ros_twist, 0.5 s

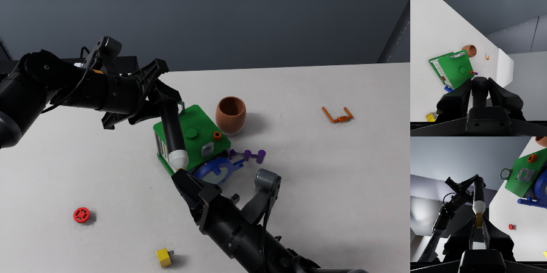R 256 31 240, 78 63 0, 10 -11 -99, 15. L 408 58 252, 34 -70 -63, 5 -65 76, 35. Camera -8 16 719, 59 -4 -81, -6 -100 0

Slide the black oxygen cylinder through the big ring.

right_twist: {linear: {x: -0.043, y: -0.039, z: 0.001}, angular: {x: 0.00, y: 0.00, z: 0.00}}
right_gripper: {position: 0.029}
left_twist: {linear: {x: 0.001, y: 0.001, z: -0.006}, angular: {x: 0.02, y: 0.01, z: -0.01}}
left_gripper: {position: 0.000}
